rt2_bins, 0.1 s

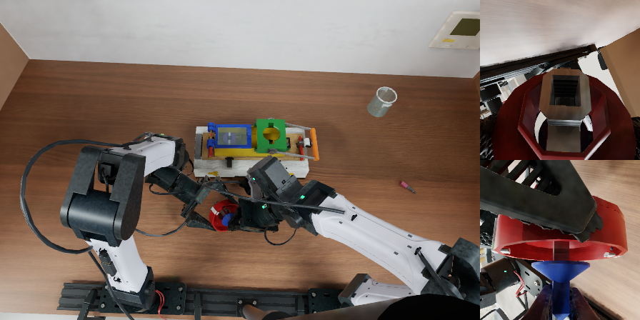R 160 35 126, -8 63 -77, 7 -77 -64, 10. L 190 65 103, -41 -83 -39, 70 -55 45, 79. Camera -32 33 836, 45 0 -89, 3 -100 2

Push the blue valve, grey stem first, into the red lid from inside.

0 129 129 127 128 128 128 255 128 128 128 128 128 128 147
